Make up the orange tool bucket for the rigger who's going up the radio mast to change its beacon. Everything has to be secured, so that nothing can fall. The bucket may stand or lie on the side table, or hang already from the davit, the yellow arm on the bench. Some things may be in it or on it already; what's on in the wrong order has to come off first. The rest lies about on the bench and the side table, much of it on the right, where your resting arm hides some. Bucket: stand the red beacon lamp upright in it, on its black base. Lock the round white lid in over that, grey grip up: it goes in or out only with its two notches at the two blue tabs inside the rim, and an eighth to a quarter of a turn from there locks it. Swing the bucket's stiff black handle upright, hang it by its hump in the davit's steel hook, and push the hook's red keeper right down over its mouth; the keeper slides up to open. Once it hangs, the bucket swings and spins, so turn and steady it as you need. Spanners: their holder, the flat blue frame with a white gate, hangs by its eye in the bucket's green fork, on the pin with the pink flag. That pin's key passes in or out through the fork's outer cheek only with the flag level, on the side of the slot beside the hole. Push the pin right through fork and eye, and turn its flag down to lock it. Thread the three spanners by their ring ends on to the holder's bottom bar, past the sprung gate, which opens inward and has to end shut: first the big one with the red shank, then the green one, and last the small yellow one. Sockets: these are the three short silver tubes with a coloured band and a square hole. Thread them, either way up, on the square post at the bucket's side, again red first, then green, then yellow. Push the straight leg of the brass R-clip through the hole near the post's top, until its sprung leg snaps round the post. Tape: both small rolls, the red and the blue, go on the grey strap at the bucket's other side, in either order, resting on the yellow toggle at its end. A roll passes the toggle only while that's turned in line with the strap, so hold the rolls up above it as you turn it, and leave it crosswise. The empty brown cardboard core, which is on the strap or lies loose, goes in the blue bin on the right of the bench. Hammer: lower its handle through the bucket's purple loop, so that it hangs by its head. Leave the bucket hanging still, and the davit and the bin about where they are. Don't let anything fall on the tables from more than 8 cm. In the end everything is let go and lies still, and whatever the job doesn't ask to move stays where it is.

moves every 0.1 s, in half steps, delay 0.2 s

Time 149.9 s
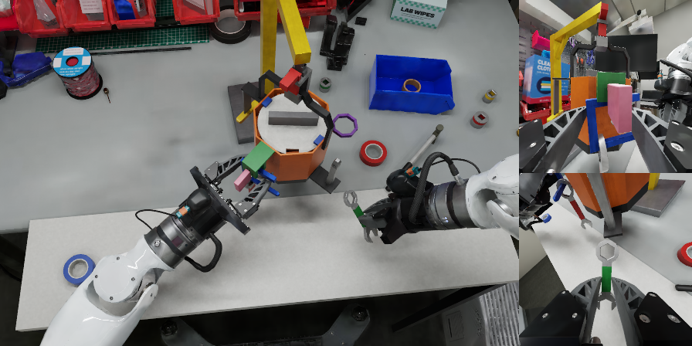C564 R543694326437576519558528576013e604592252 L501673343574479564566503425048e405689227

R432490494520482524490
R436494496522484524490
R442496493522488526490
R447498489522490526490
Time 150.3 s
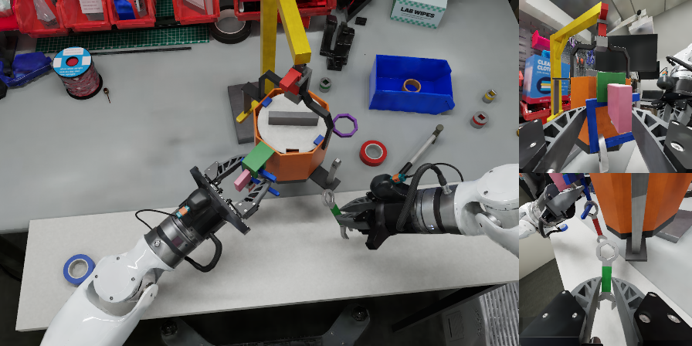C564 R532692327425563522545524586013e609597253 L501673343574479564566503425048e405689227

R455506490520494528490
R459510492519496530490
R464514495520500528490
R466516495520502528490
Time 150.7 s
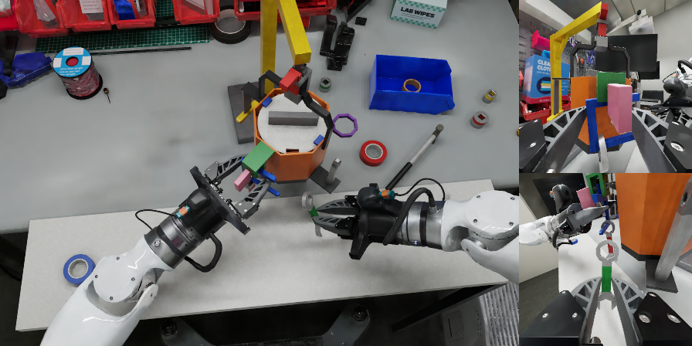C564 R522692326413542527536516592013e616607258 L501673343574479564566503425048e405689227

R472510497524504524490e528568529
R480506502526506520490e524566522
R488496503526506520490
R496494504526508518490
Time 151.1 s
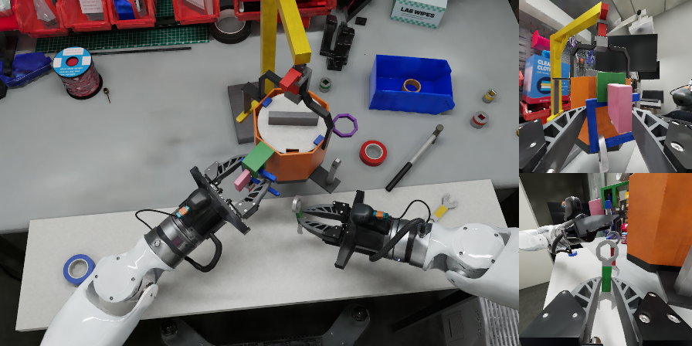C564 R516693327409520536537503593013e621619264 L501673343574479564566503425048e405689227

R495498510517508510490
R489502509506504505490e519544494
R485498509504502502490e519542490
R489496511504504504490
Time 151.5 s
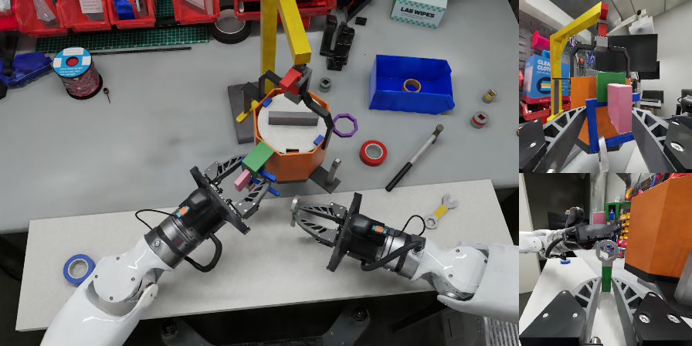C564 R514692328409508541541494591013e624628266 L501673343574479564566503425048e405689227

R487498509
R487500507502502500490
R487500509504504500490e502518504
R492500501e506518499
